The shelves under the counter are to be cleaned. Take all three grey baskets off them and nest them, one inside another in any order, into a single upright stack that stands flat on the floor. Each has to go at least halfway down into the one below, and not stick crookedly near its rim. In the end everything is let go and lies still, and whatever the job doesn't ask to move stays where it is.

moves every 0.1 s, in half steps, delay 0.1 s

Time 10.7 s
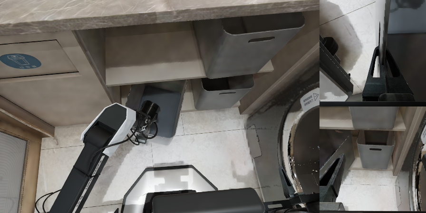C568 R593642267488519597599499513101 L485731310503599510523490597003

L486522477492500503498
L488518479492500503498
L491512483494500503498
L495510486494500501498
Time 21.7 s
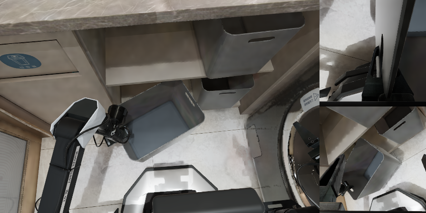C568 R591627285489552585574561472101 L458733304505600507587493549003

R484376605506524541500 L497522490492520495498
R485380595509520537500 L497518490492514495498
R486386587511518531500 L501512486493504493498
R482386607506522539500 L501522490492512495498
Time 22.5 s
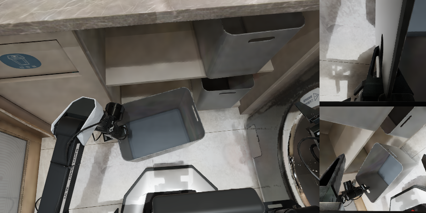C568 R589623294489557581561569460101 L455737308505600506596493528003

R486398591511518529500 L506512480491500493498
R482400611509522535500 L507528495492514495498
R483402601511520529500 L505528494492512495498
R479406621507524535500 L505542492488516495498
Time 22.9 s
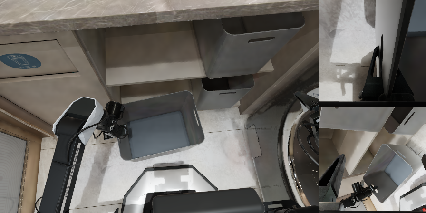C568 R588622300489560579553571454101 L455739310505600506597493522003

R480408609509522531500 L503532484488512495498
R480408609511520531500 L505528484490508495498
R476414626509524535500 L507530485490510495498
R479416617509522531500 L507524489491508493498
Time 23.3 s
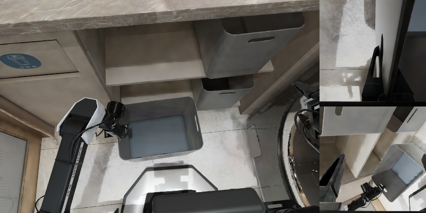C568 R587622305490562578545573448101 L455744312505600505599495513003

R476422632507526535500 L507530485488510495498
R479422623509522531500 L506524478488506495498
R476426630509524533500 L506526480488506495498
R479424619511522529500 L506520478489504493498
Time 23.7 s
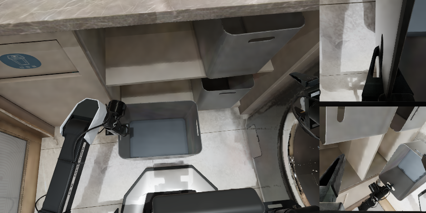C568 R586622311490564576537573443101 L455747314504600504600495507003

R476434634509524531500 L506524478491502493498
R473440642509526533500 L506528476490500495498
R476440630511522529500 L504524474490500495498
R473444636511524529500 L503528472490500495498
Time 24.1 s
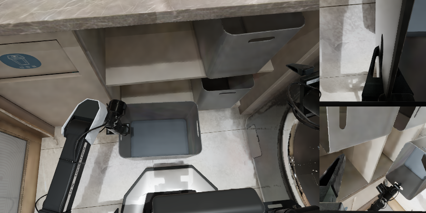C568 R585623317490567574529573438101 L456748315505600504600494505003

R475446636511522529500 L503532470490500495498
R477442624514520525500 L503532470490500495498
R479444621514518523500 L503528470488500497498
R479444617516516520500 L505526470490500495498
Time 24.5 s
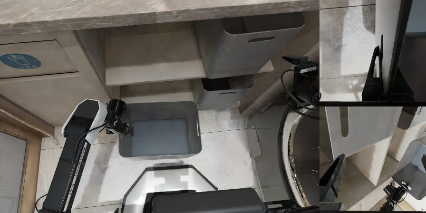C568 R584625324490569572521572434101 L456748316506600505600494505003

R482444609516514518500 L503526466490500495498
R483442601519510516500 L503526462488500497498
R486438591521508512500 L503526464488500497498
R487434581521506510500 L503522468488500495498
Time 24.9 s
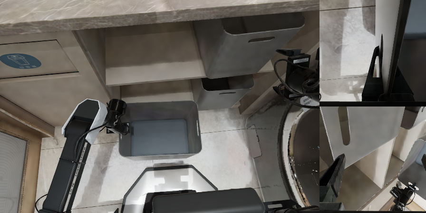C568 R582628331491571570514571431101 L456749316506600505600494505003

R490428569523504508500 L503522468488500495498
R491420559526502506500 L505520470490500497498
R493414552526502506500 L505520468490500497498
R494412548526502506500 L505520468490500497498
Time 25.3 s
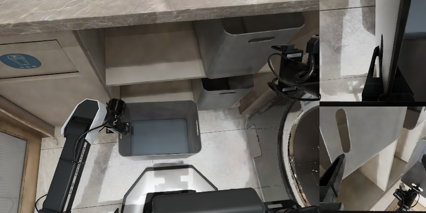C568 R581631335491572569511570429101 L455749316506600505600494505003

R494412546528500505500 L507520470490500497498
R494414544526500504500 L507518470490500497498
R494416542526500504500 L505520468490500497498
R494416544526500504500 L507520468490500497498
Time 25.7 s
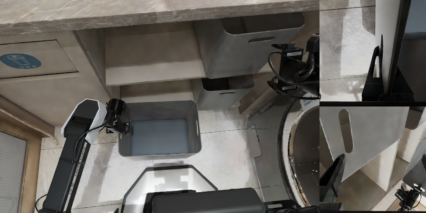C568 R581630336491571570510570430101 L455749316506600505600494505003

R495424538524500504500 L507520470490500497498
R497436530518500504500 L507518470490500497498
R498452522514500503500 L507520468490502497498
R497468514510500501500 L505520468490500497498
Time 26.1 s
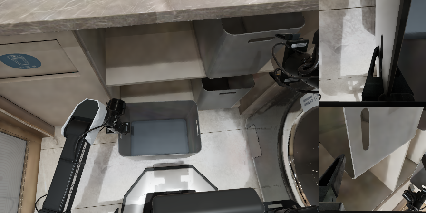C568 R581623340490566575509576435101 L455749316506600505600494505003

R497482508 L505520468490500497498
R500488504 L507520470490500497498
R500492502 L507518470490500497498
L505520468490502497498
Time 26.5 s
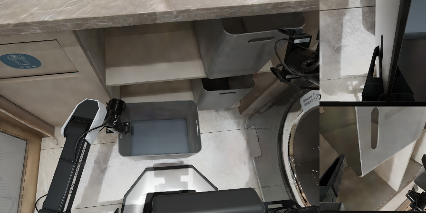C568 R581621341490563577509577437101 L455749316506600505600494505003

L505520468490502497498
L507520468490500497498
L507518470490500497498
L507510463488500497498
L508502453486500497498
L508502459486502497498
L505504462486502497498
L503504472490502499498
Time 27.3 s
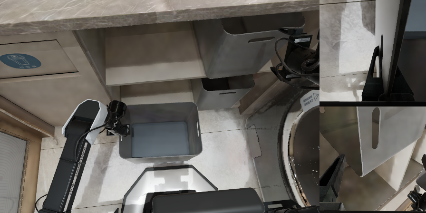C568 R581620341490563577509578437101 L456749313507600502600493506003

L502502478492500497498
L502502482492500497498
L501500484494500497498
L502502482494500497498
L503500486
L501500490
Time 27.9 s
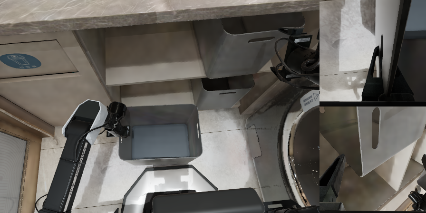C568 R581620341490563577509578437101 L456750312507600501600493505003

L501500490
L501500494
L499502494
L498502496
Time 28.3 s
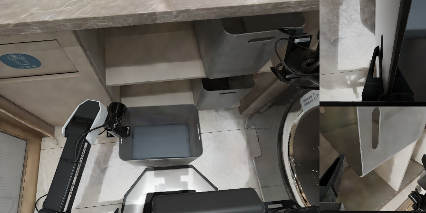C568 R581620341490563577509578437101 L456750311508600500600492505003

hold
R498512518 L498500496498500502540
R497522534500502500500 L498500496498500502540
R495538552498504500492 L485478507503500508540
R495546560498504502492 L485454511504500504540
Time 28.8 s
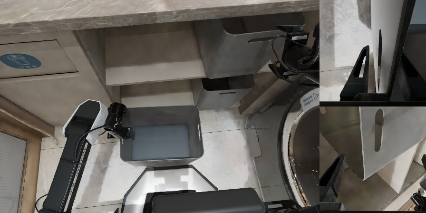C568 R580622345490563577509578438100 L458749309511599497599490505040

R496532544498502502495 L491458511504500502540
R497528534498502500494 L491448513504498502539
R497524536500502500494 L489436507504498504523
R498528540 L488426505502500504509
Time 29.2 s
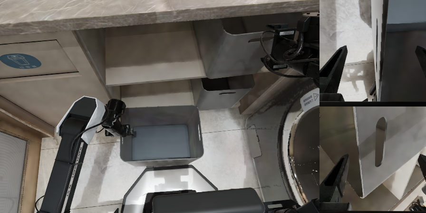C568 R579628354491563577508577437090 L457740309510599497599490505095

R499544534 L489428511500486500500
R500550526 L487440509496470498500
R505536490496500502500 L482452504494464495500
R510524455490500499500 L480456504492462495500
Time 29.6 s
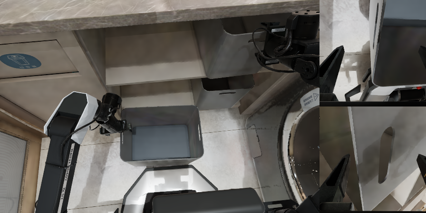C568 R578634360491562578508578438088 L456727309513599496598488518100

R512512435486502499500 L476458502492462495500
R510504431486502499500 L476456504494462495500
R505514470490500499500 L472454501492462497500
R499518510492500501500 L470454499492464497500
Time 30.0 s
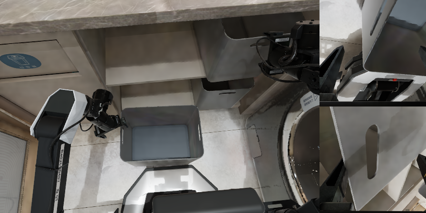C568 R579634351492566575508575435088 L453719308520598493588485545100

R497528536 L468452499494462495500
R496534544 L466452497492462495500
R497534538500500500495 L462450497492462495500
R499534532500502500495 L460450498492462497500
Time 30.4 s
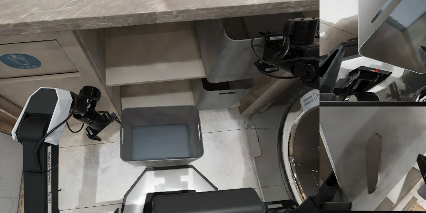C568 R578639356492568573509573432087 L449710307527596492572485568100

R502520518498502502478 L456448496492462497500
R501510506498500502480 L454448496494462495500
R504510498498500500489 L450448493494462495500
R506512501498502500493 L449446491492462497500
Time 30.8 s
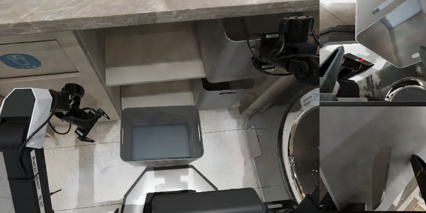C568 R578641360491568573509573433071 L442700305534594494550487585100

R498506482490502499484 L447446491492462497500
R490504461484502499484 L445444491492462495500
R479502440476502498473 L447448491492464497500
R468500429472500497480 L448454493494468499500
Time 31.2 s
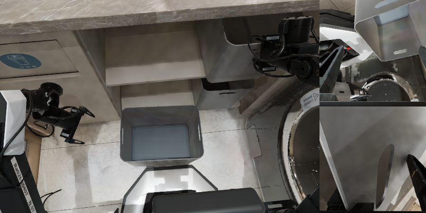C568 R577641355493573568508569428057 L433690302540591497525492596100

R468498437474496498488 L458462496496476500500
R461496440476494498482 L456462494496476500500
R462496434474496498484 L450460493496472498500
R461494442476494498489 L452462496496474500500
